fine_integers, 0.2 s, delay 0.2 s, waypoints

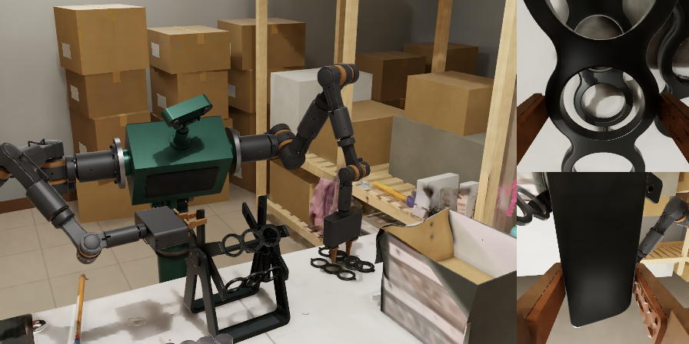R 616 -51 322, -18 98 0, -98 -18 5, 33. L 508 438 63, -1 -1 -100, -34 94 0, 59. Base. Head 19 44. Camera 1905 -373 932, -88 33 -34, 35 94 0
61592,-5118,32199,-13203,11661,13749,3345,50842,43843,6331,5454,-30777,64,5936,0,0,0,3361,7641

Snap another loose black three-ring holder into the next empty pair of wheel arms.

61519,-5095,32141,-13281,11514,13630,2609,51070,41618,14331,1080,-31336,-55,1788,-8,1,8,3318,7610
